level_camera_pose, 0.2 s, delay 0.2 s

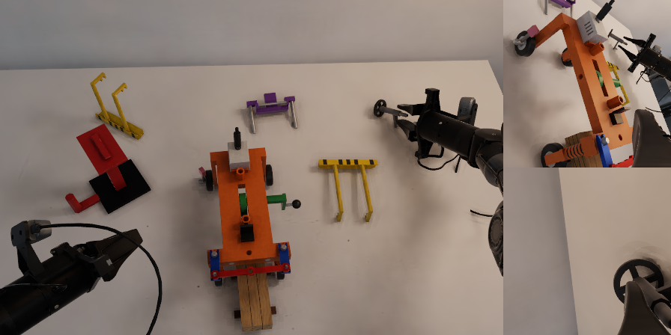R 328 770 625, -40 51 76, -1 83 -56, 27. L -171 584 253, 65 33 69, 63 -75 -23, 22. Camera 813, 0 84 54, 100 0 0
R582693406460551576499583444027 L457646313565533569563425477022

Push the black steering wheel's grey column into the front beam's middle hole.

R581692407460551576499583444020
